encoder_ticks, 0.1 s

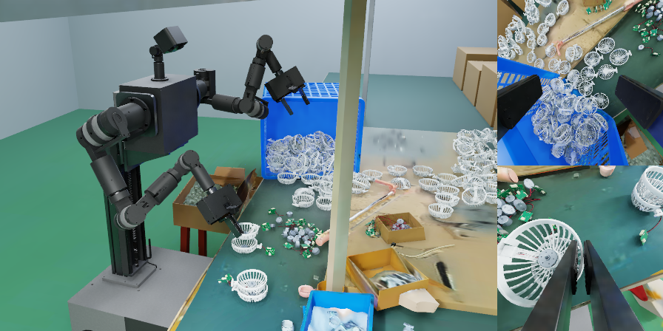R joints 121 -83 27 108 -8 -105 -110, 427 -269 87, 63 -14 -76, -20 -98 1, 6. L joints 0 108 66 89 -139 133 72, 456 373 382, 55 -2 -83, -55 -75 -35, 86. Camera 959 -1611 856, -33 88 -34, 94 35 0
3429,1102,2359,3278,1956,849,799,6,2051,3272,2796,3057,465,3559,2865,86

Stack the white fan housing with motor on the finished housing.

3416,1112,2358,3282,1950,863,804,1,2051,3272,2796,3057,465,3559,2865,86
